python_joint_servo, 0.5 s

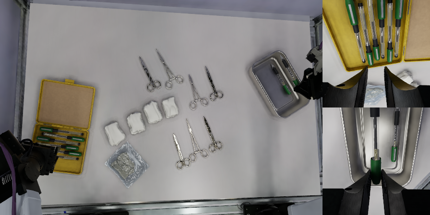R joints -13 119 106 -58 -18 -39, 451 -371 129, 37 24 -90, 50 -87 -3, 14. L joints 32 83 56 -49 -1 -44, 238 434 97, 20 14 -97, 96 -24 16, 24. Camera 303 199 850, 10 -13 -99, -1 -99 13
right.servo_j([-0.223, 2.071, 1.855, -1.014, -0.323, -0.676])
right.gripper.move(0.014)
left.servo_j([0.566, 1.444, 0.979, -0.851, -0.013, -0.767])
left.gripper.move(0.024)

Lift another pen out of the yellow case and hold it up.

right.servo_j([-0.252, 2.119, 1.836, -0.980, -0.289, -0.709])
right.gripper.move(0.000)
left.servo_j([0.594, 1.516, 0.903, -0.742, -0.093, -0.798])
left.gripper.move(0.026)
